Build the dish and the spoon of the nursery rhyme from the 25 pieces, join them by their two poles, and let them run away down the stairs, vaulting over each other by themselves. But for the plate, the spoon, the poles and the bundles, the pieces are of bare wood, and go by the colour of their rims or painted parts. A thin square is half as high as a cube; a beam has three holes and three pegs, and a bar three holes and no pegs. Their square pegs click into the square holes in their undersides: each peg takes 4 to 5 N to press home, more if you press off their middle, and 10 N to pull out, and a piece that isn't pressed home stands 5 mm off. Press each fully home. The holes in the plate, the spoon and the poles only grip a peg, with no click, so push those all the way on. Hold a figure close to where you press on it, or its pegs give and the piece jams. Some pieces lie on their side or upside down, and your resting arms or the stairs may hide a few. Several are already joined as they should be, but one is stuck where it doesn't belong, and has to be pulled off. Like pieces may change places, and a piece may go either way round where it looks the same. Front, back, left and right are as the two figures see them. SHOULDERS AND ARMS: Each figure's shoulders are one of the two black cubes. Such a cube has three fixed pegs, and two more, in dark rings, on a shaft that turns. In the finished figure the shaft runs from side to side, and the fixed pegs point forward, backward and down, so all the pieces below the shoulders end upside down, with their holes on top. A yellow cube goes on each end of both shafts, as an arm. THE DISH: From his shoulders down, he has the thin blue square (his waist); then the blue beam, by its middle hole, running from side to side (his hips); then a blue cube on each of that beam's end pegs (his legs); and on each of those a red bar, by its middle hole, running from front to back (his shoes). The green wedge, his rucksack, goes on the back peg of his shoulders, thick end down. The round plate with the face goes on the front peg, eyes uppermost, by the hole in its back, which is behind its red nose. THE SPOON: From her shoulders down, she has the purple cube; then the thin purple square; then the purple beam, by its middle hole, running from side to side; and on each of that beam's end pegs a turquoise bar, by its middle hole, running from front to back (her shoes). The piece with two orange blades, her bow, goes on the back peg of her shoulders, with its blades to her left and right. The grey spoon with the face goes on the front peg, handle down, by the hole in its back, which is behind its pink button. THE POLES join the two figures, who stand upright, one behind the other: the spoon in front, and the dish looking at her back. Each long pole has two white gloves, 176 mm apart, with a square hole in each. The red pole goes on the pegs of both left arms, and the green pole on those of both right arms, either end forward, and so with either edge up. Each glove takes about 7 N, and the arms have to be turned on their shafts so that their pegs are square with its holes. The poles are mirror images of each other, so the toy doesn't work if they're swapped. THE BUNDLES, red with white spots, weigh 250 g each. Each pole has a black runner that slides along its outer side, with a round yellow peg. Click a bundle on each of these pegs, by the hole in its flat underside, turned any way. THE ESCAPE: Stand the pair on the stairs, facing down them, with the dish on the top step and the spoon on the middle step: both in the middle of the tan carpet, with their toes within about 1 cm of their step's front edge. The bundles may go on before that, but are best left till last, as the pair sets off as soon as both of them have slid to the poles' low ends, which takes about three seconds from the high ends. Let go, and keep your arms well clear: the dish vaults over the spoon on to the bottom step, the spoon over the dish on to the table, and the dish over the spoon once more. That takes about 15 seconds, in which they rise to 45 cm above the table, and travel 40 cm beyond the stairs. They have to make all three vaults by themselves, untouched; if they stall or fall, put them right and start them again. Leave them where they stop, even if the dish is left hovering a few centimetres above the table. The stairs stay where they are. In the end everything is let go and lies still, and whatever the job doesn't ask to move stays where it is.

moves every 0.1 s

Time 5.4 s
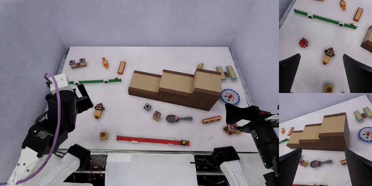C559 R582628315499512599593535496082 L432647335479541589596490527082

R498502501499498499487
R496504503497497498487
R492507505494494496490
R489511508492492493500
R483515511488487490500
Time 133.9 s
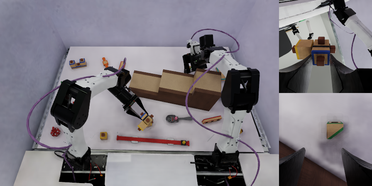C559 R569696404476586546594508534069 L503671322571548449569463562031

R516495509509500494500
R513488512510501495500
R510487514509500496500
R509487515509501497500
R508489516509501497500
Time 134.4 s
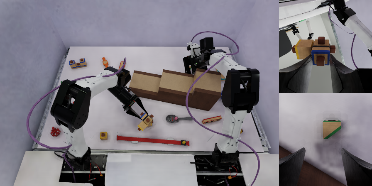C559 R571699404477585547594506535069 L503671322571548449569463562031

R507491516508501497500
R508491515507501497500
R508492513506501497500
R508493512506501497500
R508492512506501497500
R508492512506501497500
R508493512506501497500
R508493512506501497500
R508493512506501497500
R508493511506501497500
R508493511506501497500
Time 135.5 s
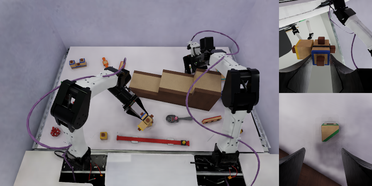C559 R571698406478584549594504535069 L503671322571548449569463562031

R507493510505501497500
R507494508504501497500
R507495507504501497500
R506495507504500498500
R506494507504500498500
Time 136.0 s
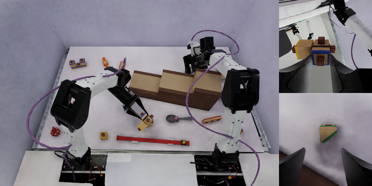C559 R571698407479584550594503535069 L503671322571548449569463562031

R505495506503500498500
R505495506503501498500
R505495506503501498500
R506495506503501498500
R505495506503501498500
R505495506503501498500
R505495506503501498500
R505495506503501499500
R505495506503501499500
R505495506503500499500
R504495506503500499500
R504495506503500499500
R503499510503500499500
R503503514503499499500
R502503515503499499500
R502504515503499499500
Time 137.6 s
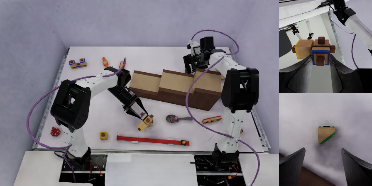C559 R572699408479584551594502535069 L503671322571548449569463562031

R502503513503499499500
R502501512503500499500
R501504515503500499500
R499508517503500499500
R499508516
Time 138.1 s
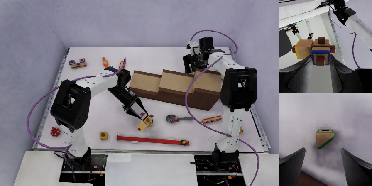C559 R572701409479584551594502535069 L503671322571548449569463562031

R499509515
R499507514
R498505516504500500500
R499503515504500500500
R498504515503500500500
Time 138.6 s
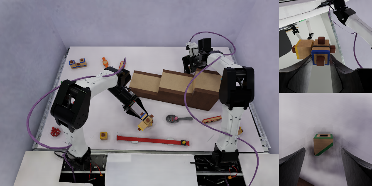C559 R572704411479584550594502535069 L503671322571548449569463562031

R498505515
R497503514
R498504512
R498503511
R499501511
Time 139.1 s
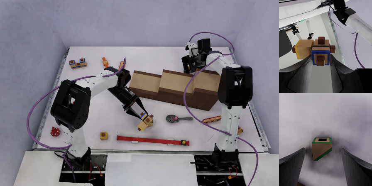C559 R572706412479584550594502535069 L503671322571548449569463562031

R499500511
R499499510
R499499510
R499500510
R499500510
R499500508
